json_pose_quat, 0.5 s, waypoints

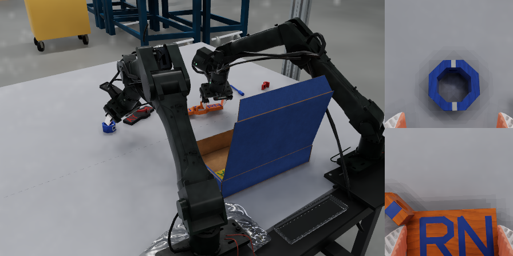R 522 -129 31, 36 -13 -92, -32 -95 1, 62. L 588 234 58, 56 27 -79, 43 -90 0, 63. Camera -404 589 625, 71 -48 -51, -56 -83 0
{"right": {"position": [0.522, -0.129, 0.031], "rotation": [0.038, 0.968, -0.159, 0.191], "gripper": 0.062}, "left": {"position": [0.588, 0.234, 0.058], "rotation": [0.072, -0.922, -0.208, -0.318], "gripper": 0.063}}

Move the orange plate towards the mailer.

{"right": {"position": [0.452, -0.061, 0.048], "rotation": [0.069, 0.931, -0.277, 0.227], "gripper": 0.051}, "left": {"rotation": [0.072, -0.922, -0.208, -0.319], "gripper": 0.064}}
